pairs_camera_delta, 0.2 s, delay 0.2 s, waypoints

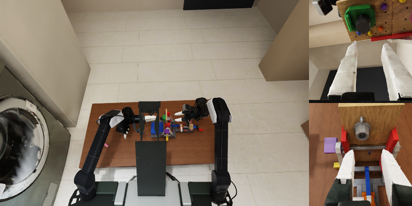R 145 92 1127, -92 18 35, 6 -82 56, 34. L -7 103 1154, 100 -5 -4, 5 38 92, 33. Camera 1455, -2 -57 -82

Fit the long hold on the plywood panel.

R: position x=+27 y=+1 z=+18 rotation rx=+0.3 ry=+6.1 rz=+1.3 grip=+1 | L: position x=+1 y=-2 z=+26 rotation rx=-39.7 ry=-9.6 rz=-5.9 grip=+7
